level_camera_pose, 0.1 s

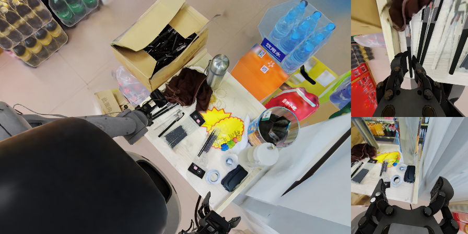R 164 951 -115, 60 26 76, 78 2 -62, 121. L -123 1069 227, 13 92 38, 65 21 -73, 7. Camera 1083, -1 98 19, 100 1 0
R541738221560526576578502438121 L469767307513592538565521427007

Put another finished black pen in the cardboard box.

L466766303513592538564521426000
